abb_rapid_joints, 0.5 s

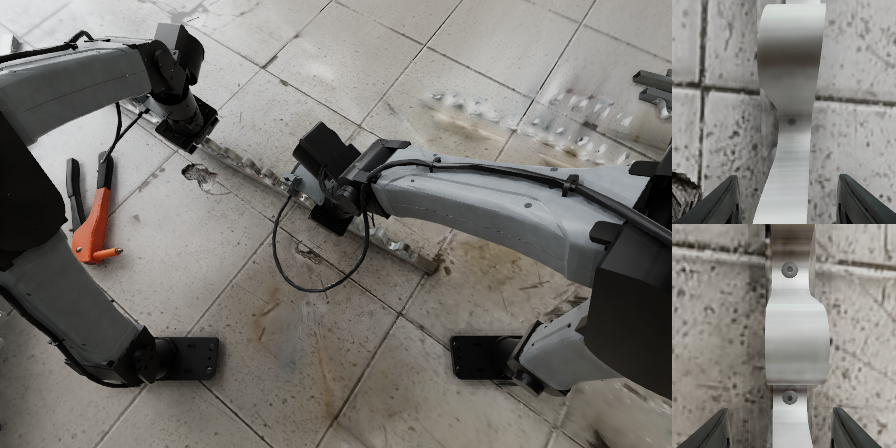R joints 49 111 72 -33 -4 -12, 268 10 26, 15 27 -95, 87 -48 0, 46. L joints -7 123 91 -50 -17 -66, 441 300 30, 18 26 -95, 86 -51 2, 46. Camera 79 -11 547, 30 1 -95, 0 -100 -1
T_ROB_R: MoveAbsJ [48.5,111.5,72.2,-33.4,-4.0,-12.1], vmax, fine, tool0;
T_ROB_R: g_MoveTo 45.9;
T_ROB_L: MoveAbsJ [-7.3,122.9,91.4,-49.9,-16.5,-66.0], vmax, fine, tool0;
T_ROB_L: g_MoveTo 46.0;

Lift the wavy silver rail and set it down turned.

T_ROB_R: MoveAbsJ [48.3,111.6,70.9,-32.3,-3.7,-11.8], vmax, fine, tool0;
T_ROB_R: g_MoveTo 45.5;
T_ROB_L: MoveAbsJ [-7.1,124.1,90.9,-49.1,-16.5,-65.8], vmax, fine, tool0;
T_ROB_L: g_MoveTo 45.9;
